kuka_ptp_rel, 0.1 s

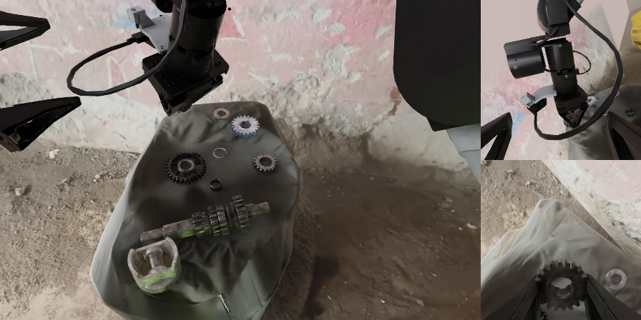R joints 42 138 120 -51 -1 1, 411 60 56, 25 24 -94, 66 -75 -2, 42. L joints 2 83 19 64 63 31, 303 170 193, 48 -88 -1, -76 -41 -50, 91. Camera -22 -17 408, 66 -3 -75, -2 -100 2

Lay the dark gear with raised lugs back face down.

R: PTP_REL {A1 -0.05, A2 1.00, A3 -0.01, A4 0.43, A5 0.01, A6 -0.22}
R: GRIP(0.0)
L: GRIP(91.7)
